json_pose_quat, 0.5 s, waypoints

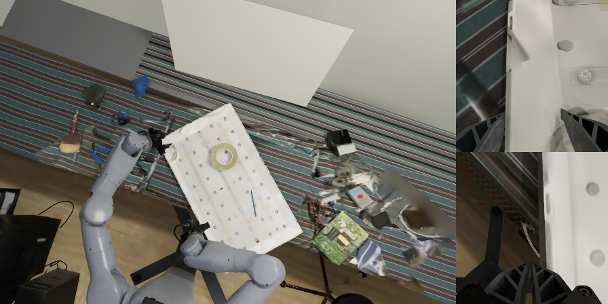R 279 18 26, 33 19 -93, 72 -68 12, 0. L 612 297 18, 40 -35 -85, -67 -75 -1, 49. Camera 481 -78 1415, 13 5 -99, 34 -94 0
{"right": {"position": [0.279, 0.018, 0.026], "rotation": [0.020, -0.897, -0.396, -0.192], "gripper": 0.000}, "left": {"position": [0.612, 0.297, 0.018], "rotation": [0.095, 0.897, -0.344, 0.260], "gripper": 0.049}}

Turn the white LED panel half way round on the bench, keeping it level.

{"right": {"position": [0.284, 0.010, 0.025], "rotation": [0.018, -0.898, -0.396, -0.193]}, "left": {"position": [0.604, 0.296, 0.018], "rotation": [0.097, 0.898, -0.343, 0.257], "gripper": 0.007}}
